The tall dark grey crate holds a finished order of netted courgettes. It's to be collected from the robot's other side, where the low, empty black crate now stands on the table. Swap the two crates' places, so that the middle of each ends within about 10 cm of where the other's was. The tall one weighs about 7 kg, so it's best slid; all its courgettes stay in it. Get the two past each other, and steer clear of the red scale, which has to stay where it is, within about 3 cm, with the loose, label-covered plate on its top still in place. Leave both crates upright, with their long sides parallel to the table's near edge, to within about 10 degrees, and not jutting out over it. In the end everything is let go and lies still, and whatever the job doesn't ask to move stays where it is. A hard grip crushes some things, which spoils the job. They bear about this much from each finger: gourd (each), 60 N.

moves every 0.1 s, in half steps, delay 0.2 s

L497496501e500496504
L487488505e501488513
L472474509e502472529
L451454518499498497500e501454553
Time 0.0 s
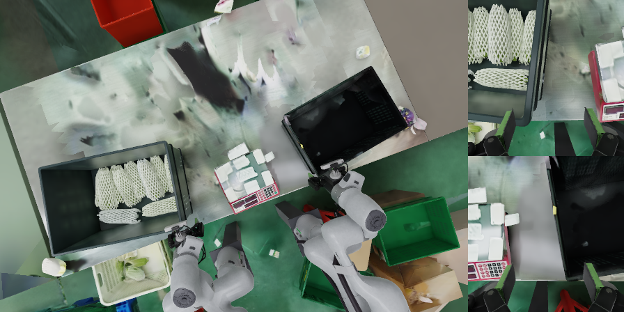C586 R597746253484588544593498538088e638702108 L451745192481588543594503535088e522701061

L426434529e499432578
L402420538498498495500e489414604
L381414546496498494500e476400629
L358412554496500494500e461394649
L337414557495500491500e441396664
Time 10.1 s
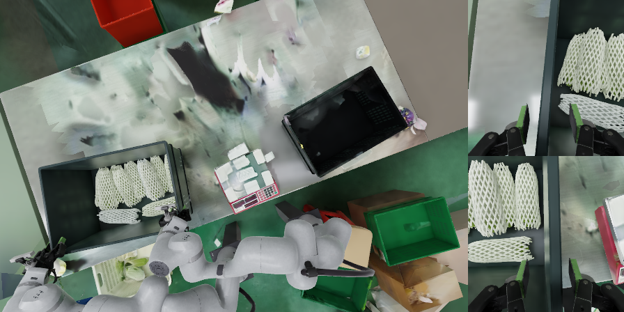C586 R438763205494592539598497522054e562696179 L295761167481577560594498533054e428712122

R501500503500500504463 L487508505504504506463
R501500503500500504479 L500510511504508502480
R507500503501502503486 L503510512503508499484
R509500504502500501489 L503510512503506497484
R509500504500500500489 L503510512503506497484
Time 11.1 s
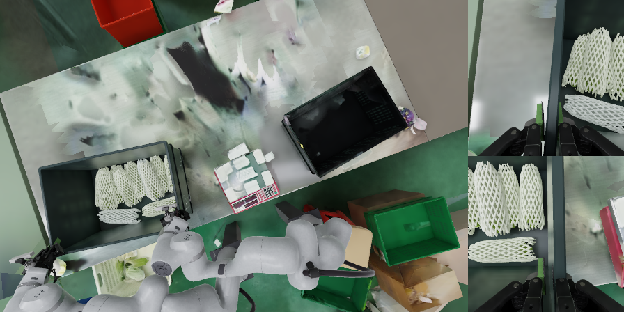C586 R437764205491591540597500522012e563695179 L293761166478577560594501534016e428712121

R509488504 L503498512503506497490
R509476504 L503486512503506497490
R509464504 L503474512503506497490
R509452504 L503462512503506497490
R509446504 L503456512503506497490
R507440503 L501452513503506499490
R505440502 L498452514504504500490
R504440502 L496452514
R504440502 L495452515
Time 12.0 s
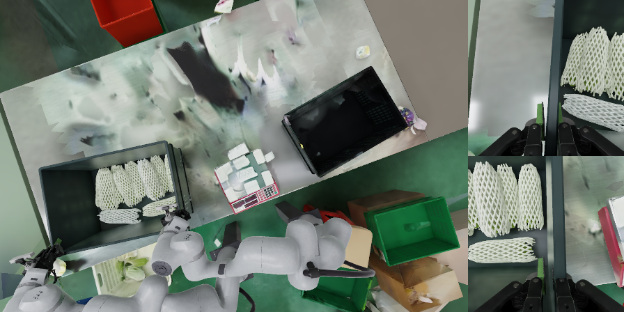C586 R438764205491591540598500522012e563695179 L294761166480577560595500532015e428712121

R504440502 L495452515
R504440502 L495452515
R504440502 L495452515
R504442502 L495452515
R503442499 L494452515
R501442498 L492452514
R501442498 L491452516
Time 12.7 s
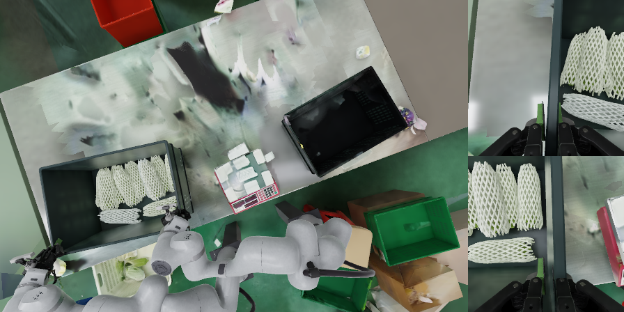C586 R438764205492592540598499522012e563695179 L294761166481577560595499532014e427712121

R499442497 L489452515
R499442497 L489452515
R499442497 L487452514
R499442497 L487452514504500506490
R499442497 L487452514504500506490
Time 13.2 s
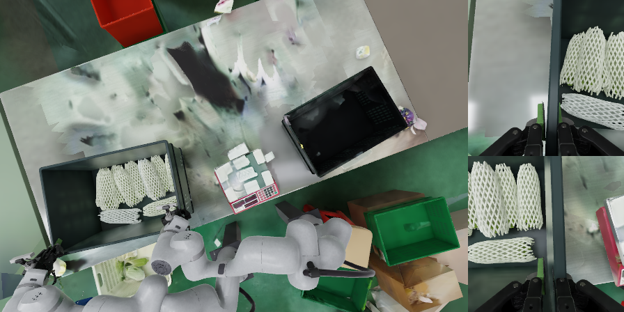C586 R438764206492592539598499521012e563695179 L295761166482577561595498531014e427713121

R497442497 L487452514504500506490
R497442497 L487452514504500506490
R497442497 L487452514504500506490
R497442497 L487452514504500506490
R497442497 L487452514504500506490
R497442497 L487452514504500506490
R497442497 L487452514504500506490
R497444503 L487452514504500506490
R493444510 L487452514504500506490
R491446516 L487452514504500506490
R488446523 L487452514504500506490
R484450526501498503490 L485454513504498506490
R482452531 L486458511504498506490
R476456540503496503490 L484458511504498506490
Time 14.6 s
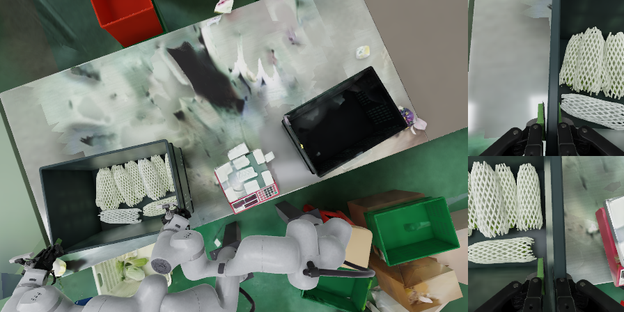C586 R439763207493592539598499522012e563695180 L295760166483577561595497530013e427714121

R471458551503494503490 L483460508501498507490
R465462559503494503490 L483462508501496507490
R462468566502494505490 L483468504501496507490
R457476573504494506490 L484474497502496505490
R452482575504494506490 L482478492502496505490
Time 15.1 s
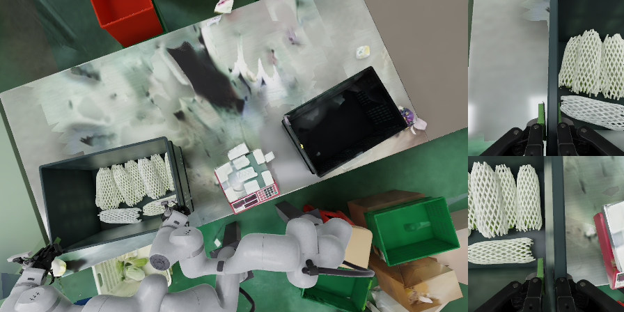C586 R438761210493592538597497524013e563696181 L295758169483577562596497529012e426714121

R452484579506492507490 L483482488501496507490
R450488583506492507490 L484484486499496506490
R451490586505490509490 L487486485499496506490
R453490591505490509490 L488486484499496506490
R500500500500500500490 L500500500500500500490
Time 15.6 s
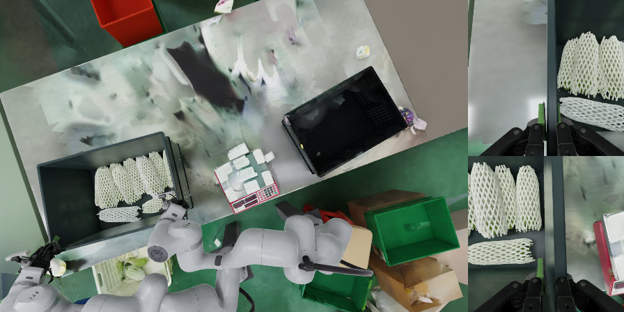C586 R437760217493593537596497527013e562698183 L295756171483576562595496530012e426714122

R500500500
R502500496 L492502492
R502500496 L492502494
L491500496e492514499
L491498496
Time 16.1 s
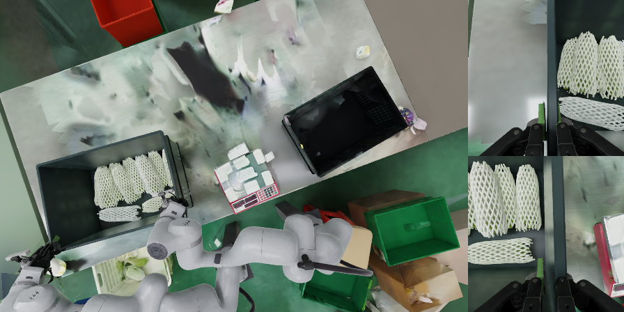C586 R437760218493593536596497527013e561699183 L295757171484576562595495530012e426715122

R500496500 L490498498
R500496500 L490496498
R499496502 L490496498
R499496502 L490496498
R499494506 L492496499
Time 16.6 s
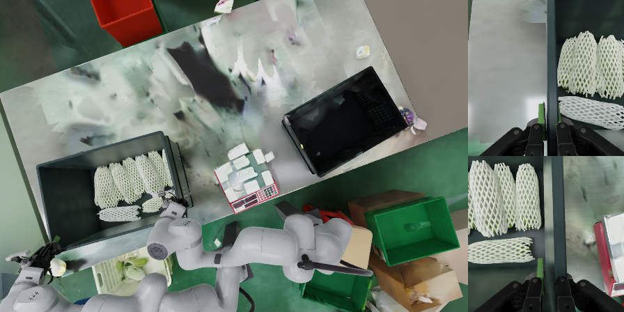C586 R437760217493593536596497527013e561699184 L295757170485577562595494530012e426715121

R497494512 L492496499
R497494516502498501490 L492494499
R495494522 L493494497500498504490
R493492532502496501490 L495494498
R491492540504494502490 L497492497500496504490
R489492550503492503490 L497492497500494504490
R487490560503490503490 L499490497500492504490
R485490570503490503490 L502490496499492506490
R484490576505488504490 L503490493498490505490
R482492580505488502490 L505492489498490505490
R482492580507488503490 L506492487498490505490
R480494581507488503490 L507494484499490506490
R500500500500500500490 L500500500500500500490
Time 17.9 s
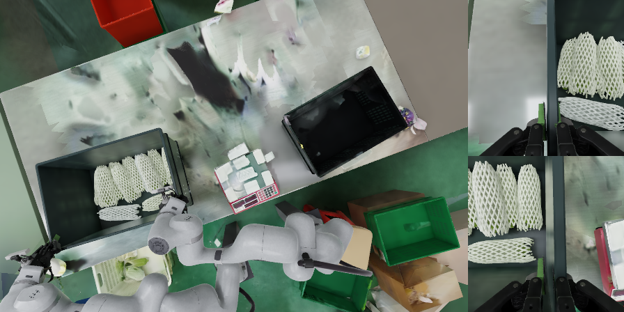C586 R436760222491593535595498530012e562699185 L296756172483577562595494532012e427714122

R500500500
R501500487 L501500498
R500500489
R501500492
R501498492 L499496502
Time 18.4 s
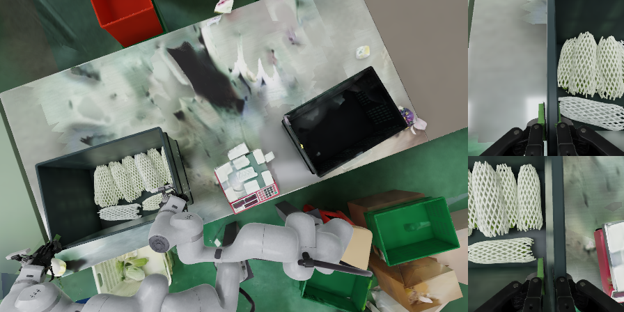C586 R436760222491593535595498530012e562699185 L296757172483577562594494533012e428712122

R501496494 L501494503
R501496494 L501494503
R502496496 L502496501499500502490
R502498501 L504496500
R501498503502496501490 L505496498499498502490
R501498507 L508496497
R502500514502492501490 L512498492499496502490
R502500521504492502490 L517498490
R502500529504490502490 L522498485499492502490
R503500538504488502490 L528498482501492503490
R502500549505486502490 L533498480500492504490
R501500557505484502490 L538498477501492503490
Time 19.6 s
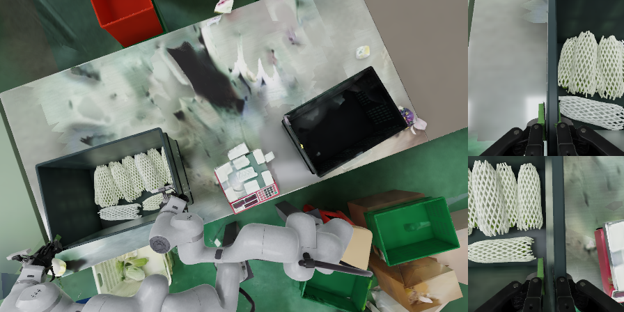C586 R436760222490593535595498530012e562698185 L297757171482577561594494534012e428711122

R501498562505484502490 L540496474500492504490
R499498563505484502490 L541496472500492504490
R498496560507484503490 L541494470498492504490
R496494559507482503490 L541492466498492504490
R494492559507482503490 L542490464497492503490
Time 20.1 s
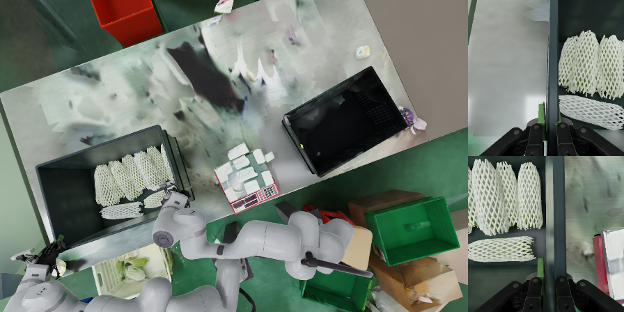C586 R438761227489593536594498534012e564697187 L300758171480577561592494538012e433705122

R494490559509482504490 L543488462497490503490
R491490560508482506490 L544486460497490503490
R491488560508482506490 L545484457495490502490
R489486561508482506490 L546484455495488502490
R487484560510482507490 L547482453495488502490
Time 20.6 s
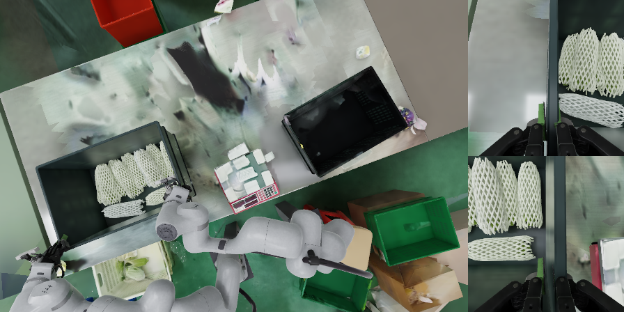C586 R439762232487592536592498539012e565696188 L303759171478578559591494542012e437700123

R485484559510482507490 L548480451493488501490
R485482559510480507490 L549478447493488501490
R483480558510480507490 L550478446494488499490
R481480557509480508490 L551476444494488499490
R480478557511482509490 L552476442494486499490
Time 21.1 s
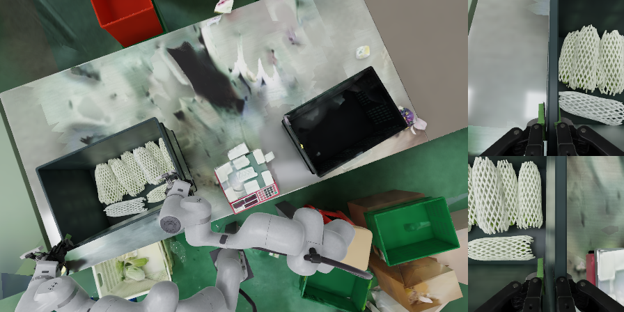C586 R439763238485592536590497544013e567696190 L306760171476579557589494546012e441696123

R480478557511482509490 L552476442491486500490
R480478557511482509490 L554476441491486500490
R480480557511482509490 L554476441491486500490
R500500500500500500490 L500500500500500500490
hold
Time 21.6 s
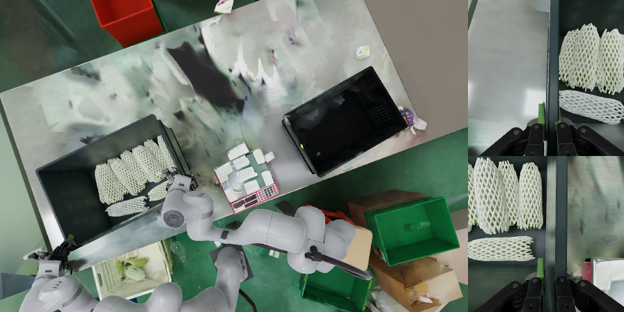C586 R439763242483592536588497548013e568696192 L309760171475579555587493549012e444693124

R501500487
R499500488
R497500488
R496500489
R496500489
R495500491 L498498499
R496498494 L501498498
R497496497500500500490 L503496499500500500490
R497496501 L505496498
R498494505502498501490 L510494498498496499490
R497492512502496501490 L513492495
R497490516502494501490 L518488495498494499490
R497486521502492501490 L522486494498492499490
R498484525504492502490 L525484493496492498490
R499482532504490502490 L529482493496490498490
R499480537504488502490 L532480492496490498490
R498478540504488502490 L536478492496490498490
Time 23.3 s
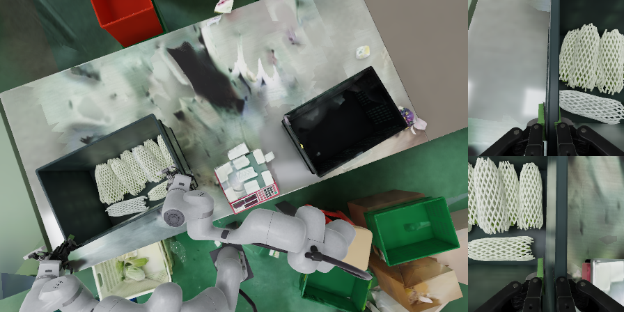C586 R439763243483592536588497548013e568696192 L310760171475580555586493550012e445693124

R499480543505488502490 L540480489496488498490
R499480543505488502490 L541480485496488500490
R499482543505488504490 L542482484496488500490
R497482542505488504490 L543482482496488500490
R495482541505488504490 L544482480496488500490
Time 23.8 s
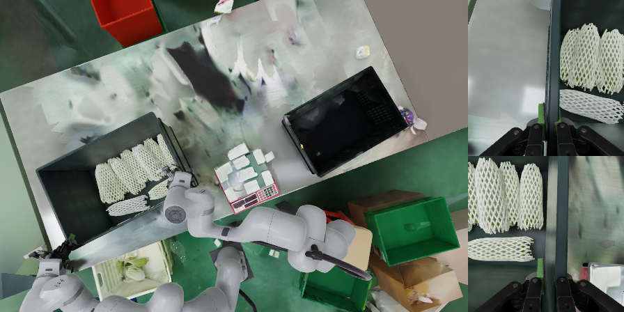C586 R440763246482591536586497551013e568696193 L311760171475581554585492552012e446692124

R495482541505488504490 L543482477496488500490
R500500500500500500490 L500500500500500500490
R500500500 L500500500
R499500487
R499500488
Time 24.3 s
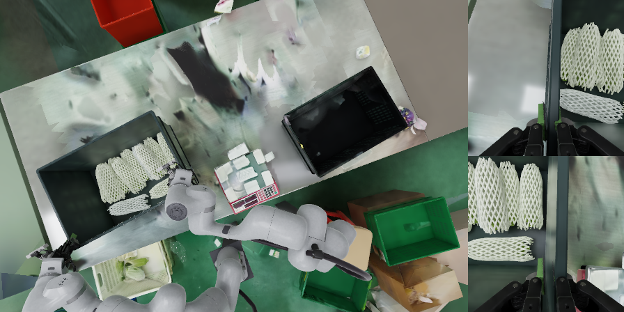C586 R440763248481591536586497552013e569696194 L313760171474581553584492554012e448691124

R499498488
R499498488
R497498492 L499498497
R495500498 L502500496499500502490
R492502503 L505502493
R490504509 L506504492497498501490
R486506516501498503490 L513506486496498500490
R482508525 L517508481493498501490
R478510534503496503490 L521510477493496501490
R475510542503496503490 L528512471491496500490
R471512551502494505490 L532516466489496500490
R467514560504494506490 L538518462487494501490
R463516569504492506490 L544520460487494499490
R461516574506490507490 L549522458486492498490
R458520580506488507490 L552526455485492495490
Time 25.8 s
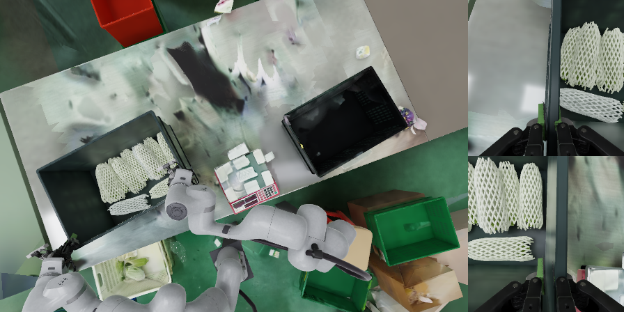C586 R440763249481591536586497552013e568696194 L313760172474581552584492554012e448690124

R456522579505486509490 L556528452485492495490
R454524580507484510490 L557532451485490494490
R453524578507484510490 L558534447485490494490
R451528577507484510490 L560536448484488493490
R450526574507482510490 L561540446484488493490
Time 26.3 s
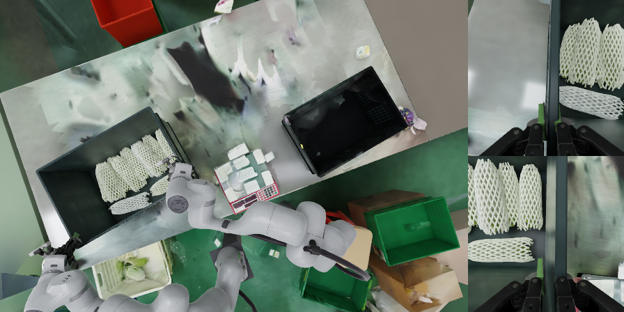C586 R440763255480591536584497555013e568698196 L316760173473583549582493557012e451689125

R449530582507480510490e471554542 L565542448484488491490
R447532590507478510490 L570546450485488489490
R448536589507482510490 L570548454485488489490
R451538581505484509490 L567550457484488491490
R454538574505486509490 L565554461484490491490
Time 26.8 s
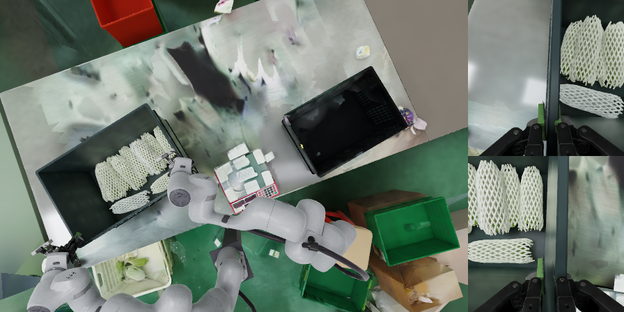C586 R439763261477590537581497559013e568699198 L319760173472584546579493561012e454687125

R458542571503486508490 L564556465484490491490
R462546573503486508490e473556541 L564560469483490488490
R462548582503484508490 L569562478484492486490
R466550581501486507490 L571560483486492487490
R474544574501488507490 L568564489486494487490
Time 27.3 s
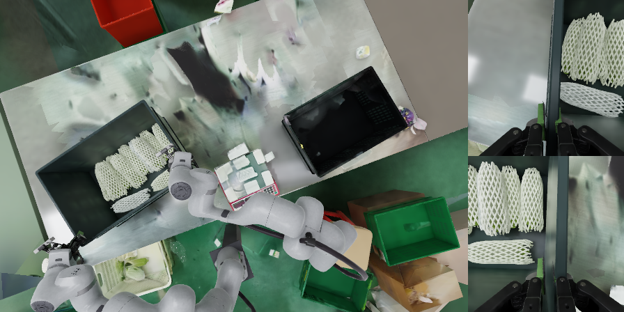C586 R438763267475589537578496562013e567701201 L321760174470586542576494565013e456685126

R483540569499488506490e489542541 L568568495486494487490
R486542577499486506490 L571570503486496487490
R493544576499488506490 L574568506486496487490
R498548574500490504490e495536541 L574566511487496485490
R505548579500488504490 L580566518487498485490
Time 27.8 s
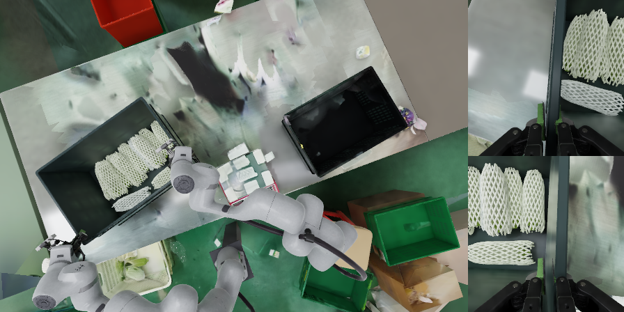C586 R437763271472589536576497565013e567703203 L323760176470587538573495568014e458685127

R513544575501490503490e506526540 L581564520488498484490
R518546578501488503490 L587564525489500484490
R528540571500490500490 L586566527489500484490
R532542562500492500490 L585570526489500484490
R536536553501492498490 L584566522488500484490
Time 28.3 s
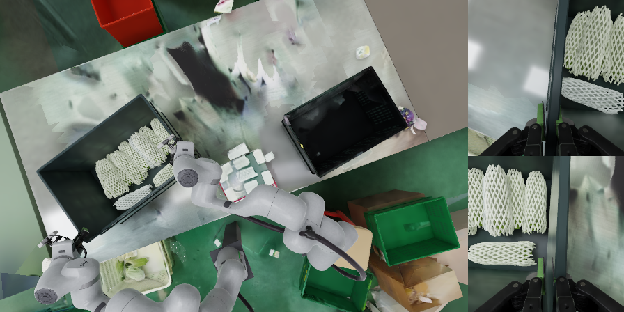C586 R438763276469588535574499568012e568703205 L326760178471589535570496571014e460684127

R537538549499492497490 L583566519488500484490
R539538546500492496490 L583568519488500484490
R541540546500492496490 L585568520489500484490
R543542545500494496490 L585566520489502484490
R547536542500494496490 L586568523490502487490
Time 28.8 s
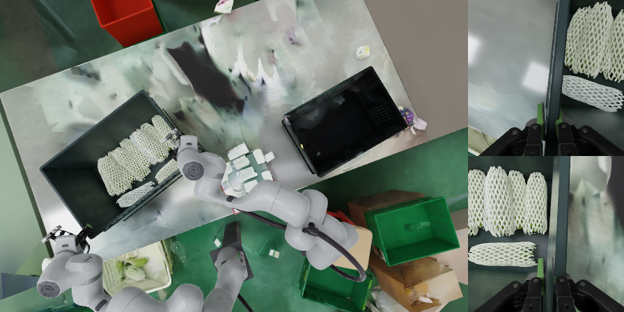C586 R441763281467588535573500569012e570703207 L330760182472590532569495572014e462683128

R549538543498494495490 L585570524490502487490
R551540544498494495490 L586570527492502488490
R551542544498494495490 L586568527492502488490
R551542544498494495490 L586572529492502488490
R551544542498494495490 L585576531493504490490
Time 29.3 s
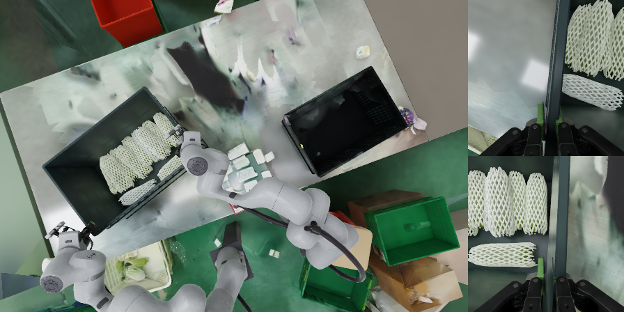C586 R444763286466587536572499569012e572703209 L334760185473591531568495573014e464682128

R551546542498494495490 L582578532493504490490
R551546542498496495490 L581578534493504490490
R555548544496496494490 L582584536493504490490e522492505
R560546548496496494490 L587582540493502490490
R563548550496496494490e525496518 L590578544493504490490e526490505
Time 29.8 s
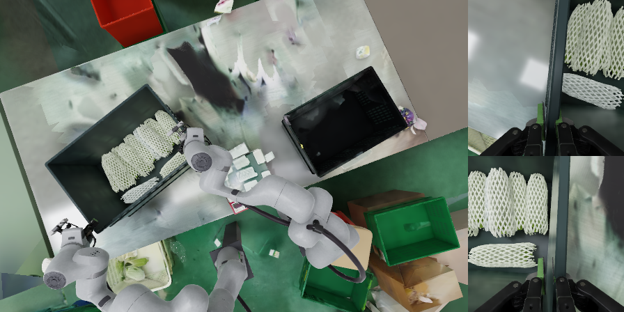C586 R446763289466587536572500570012e574702210 L337760188474591531568495573014e465681129

R567548556496496494490 L595578548493504490490
R567550556496498494490 L595578548493504490490
R565552550496498494490 L592578545493504490490e526492505
R565554550497498492490 L590578544493504490490
R568556554497498492490e525500522 L594582550492504492490e527492508
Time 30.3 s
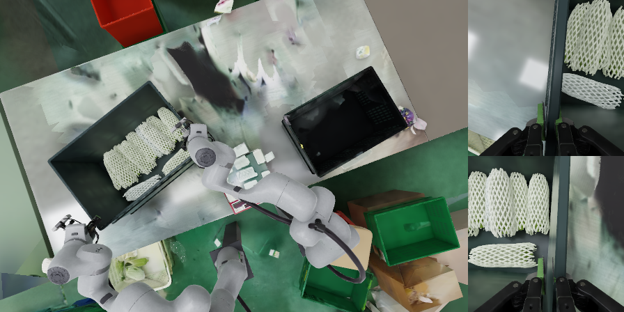C586 R449762293465587536571500570012e575702211 L340760192474592531568495573014e467681129

R574556561497498492490 L598586556494504493490
R576558562495498491490e526502525 L600582557495504491490e529492508
R579560568494498493490 L603584565494504493490
R578562565495500491490e526504525 L601580559493506490490
R577562562495498491490 L600586561493506490490e525494513
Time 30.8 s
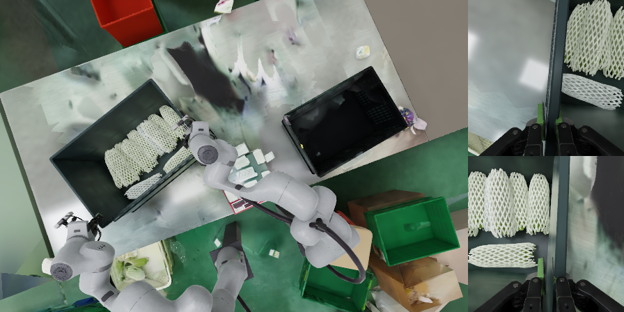C586 R452762296466587536572499570012e576702212 L342760195474592530568495573014e468681129

R581566564493500490490e524506526 L600584561493506490490
R579566563493498490490 L601588564493506490490e522494514
R575570559493500490490e521508527 L594592559495506491490
R573570558493498490490 L595592557496506489490
R573564552493498490490e521506522 L591596555495506491490e514498517
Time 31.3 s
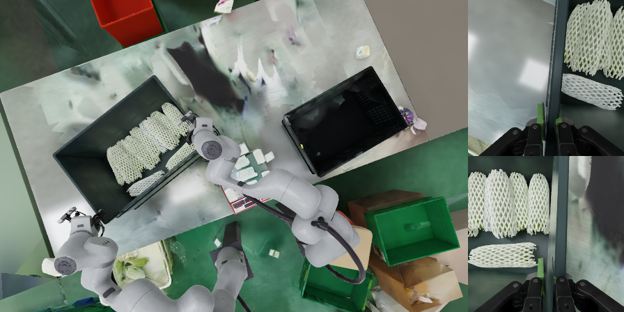C586 R455762300466587536572500569012e578702213 L346760200474592530569496573014e469680129

R572566551493498490490 L591594551495506491490
R570568550493498490490 L592588549494506489490
R563572545493498490490e516510522 L586592542493504490490e515498515
R568572549493498490490 L588596548493506490490
R564574548493498490490 L587592545493506490490e515498515
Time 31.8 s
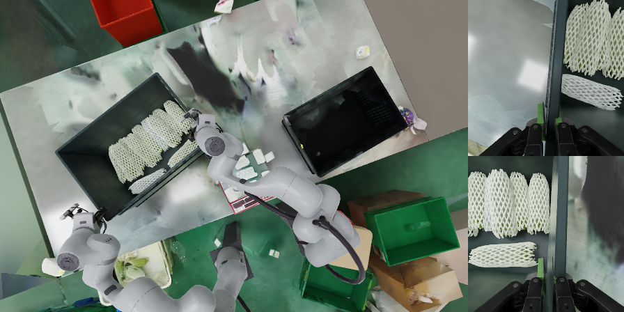C586 R458762303466587536573500569012e579702213 L348760203474591531569495572014e469680129

R559576544493498490490 L583596541493506490490
R557578540493498490490e511516525 L581594534491504490490
R558578543493498490490 L582598538491506490490e512500518
R559576544493498490490 L583596539491506490490
R562574543493500490490 L582600542491506490490e510500522
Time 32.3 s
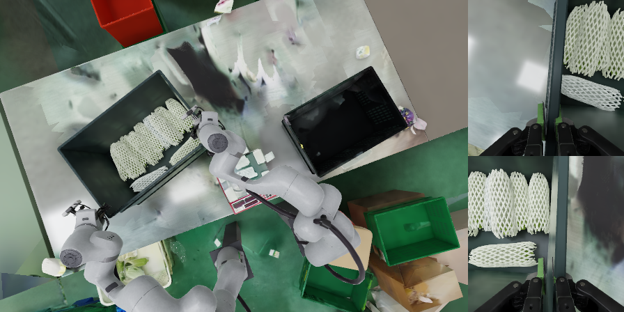C586 R460762306466587536573500569012e580702214 L350760207474591532569495572013e470680130

R560574542493500490490 L581600540491506490490e512500523
R558576537492498488490e510514522 L579598535491506490490e510502522
R555574535494498489490 L577600534491506490490e510502522
R555574535494498489490 L577594529493506490490
R500500500500500500490 L500500500500500500490
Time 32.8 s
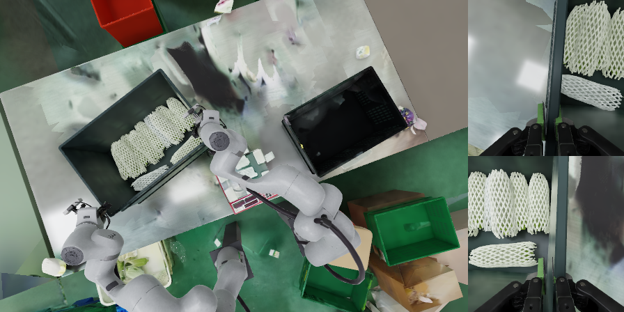C586 R462762307466587536573500568012e580702215 L351759208474591531570495572013e470680130

L500500500
R497502501 L501500498
R497502503
R497502503
R497502503
R497502503
R497502503
R497502503
R497502503
R497502503
R497502503
R497502503
R502502505 L504500502
R506504511 L508504508
R509506515 L511506514
R513510521 L514510517500502500490
R522512529498502499490 L523512528
R530514537 L530516537498504499490
R539518546499504497490 L538518547
R547520551 L546518555499506497490
R552522556497504497490 L549522558499506497490
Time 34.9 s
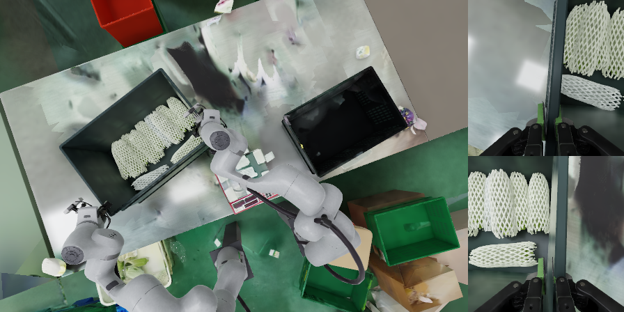C586 R462762308467587536573500568012e581701215 L351759209474591531570495572013e470680130

R554524556 L551526562499508497490e505500513
R561526560497506497490 L555528568498510499490
R563528560497508497490 L555532570497510497490
R561530555497508497490 L553536567497512497490
R559532550497508497490 L551540564497512497490e494506519
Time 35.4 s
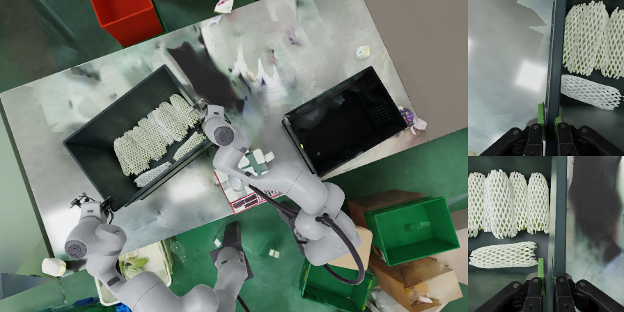C586 R467762313467587536575500566012e582701216 L355759215475591532571495570013e470680131

R562534553497508497490e515506515 L552540566495514496490e494506519
R572534560495510496490 L558544576495516496490
R575536559496512494490 L560548581495516496490
R573538554495512496490 L557552575495516496490
R573540552496512494490 L557554575495516496490e486512527
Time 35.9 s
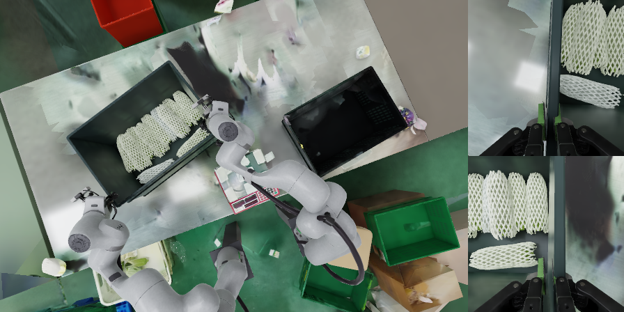C586 R471762317469587537577500564012e583701217 L359759220476591533574495568012e471680132

R579542554496512494490 L559556580493518495490
R582544556493514495490e520504515 L562556582493518495490
R584544557493514495490 L566560584494518493490
R583546554493512495490 L567560577494518493490
R578548547493510495490 L563564569494518493490
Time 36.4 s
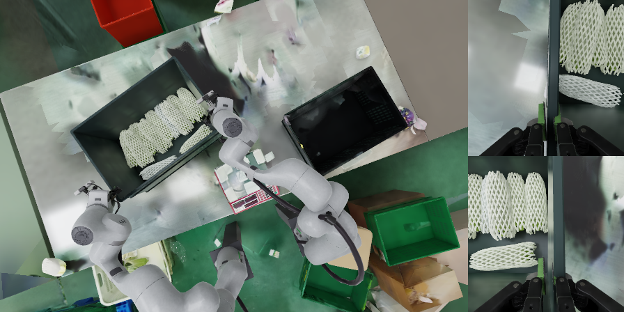C586 R477762322470588538579500561012e585701217 L362759227477591534576495565012e470681133

R575552544493510495490e520506515 L562568562492516492490
R581552549493510495490 L571564566492518494490e491512526
R590554553493510495490 L576568575492518494490
R590554553494510493490 L577572578492518494490e488514532
R596548549492510492490e528500515 L578568576493520495490
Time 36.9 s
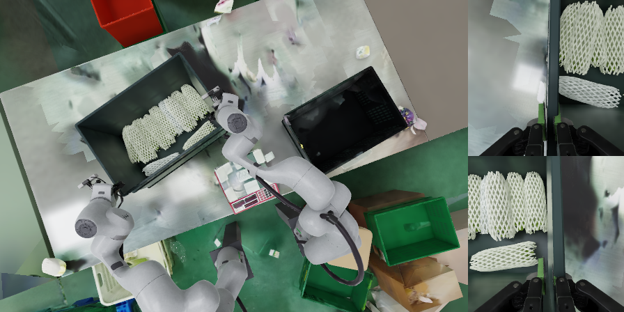C586 R482762325472588538581500559012e586701218 L365759233478591534577495563012e470681135

R603550554492510492490 L585572585491522496490e491514535
R610552559492510492490 L588576593493522497490
R606546551492510492490 L583580589493520495490
R599548548492508494490e530500516 L580582581492518492490
R598546545492508494490 L581586579492518492490
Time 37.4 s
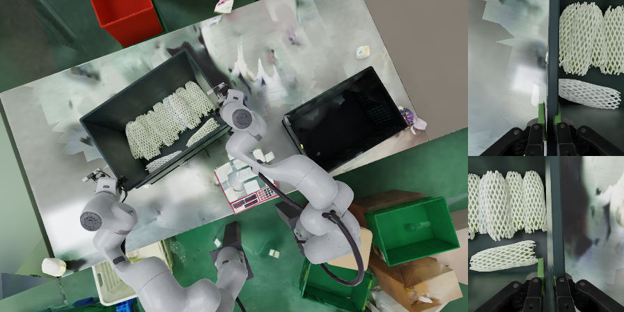C586 R488762329474588539582499557012e588701219 L369759240478591535579496561012e470682136

R601548549492508494490e530502516 L584586578491518492490e485518539
R596550549492506494490 L583584576492518492490
R600552551494508493490 L585586581492520492490e486520542
R601554553494508493490 L585588585492520494490
R596554549492508492490 L582586577490518493490
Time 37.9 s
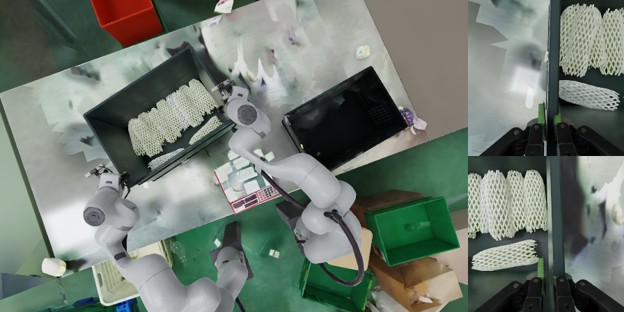C586 R492762332474589538583501555012e590701219 L372759245479591536579495561012e469682138

R586558542492508492490 L576586566490516493490
R579556535492506494490 L567590556490516493490e484520537
R578558536493506495490e519510517 L567594556488516493490
R584558541493506495490 L576590562490518493490
R589560546493508495490 L579590568490520493490e486522542
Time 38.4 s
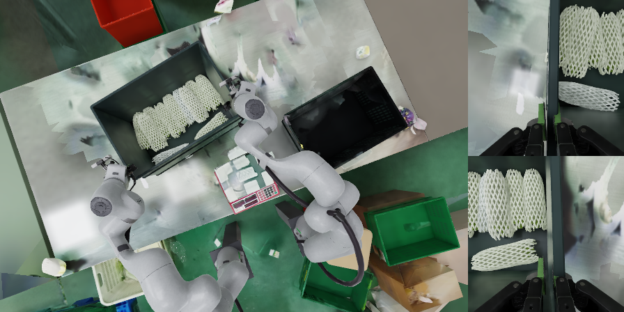C586 R500762337476589538585500553012e592700220 L377758253479590537581495558012e469683141

R596562549493508495490 L583594574490520493490
R595560546493508495490 L582596573490518493490
R589558541493508495490 L578596565488518493490
R585556535493506495490e521508516 L575602559488516493490e483526545
R588558539493506495490 L577604562487518494490
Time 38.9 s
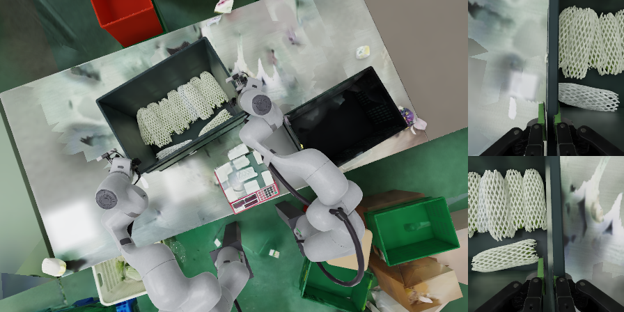C586 R507762341477589539586500551012e594700221 L382758260480590538582494556012e469684143

R582556536493506495490 L575606557488518493490e484526546
R588560539493506495490e523510517 L577608564487520494490
R582562538493506495490 L575606557488518493490e484526546
R585562540493506495490 L578606561488518493490e487528549
R587564540493508495490 L579606563488520493490e486528551
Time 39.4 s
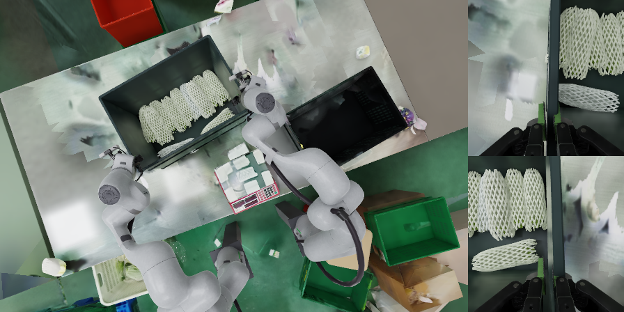C586 R510762343477589539586500550012e596700221 L385758264480590538583495556012e468685144

R581568540493506495490 L575604559489520495490
R586568542493508495490 L578610565489522495490e487530555
R585566540493508495490 L574612565488522497490e487532555
R581570540493508495490e518518523 L572614560490520493490
R574572539493506495490 L573618554490520493490e485530550
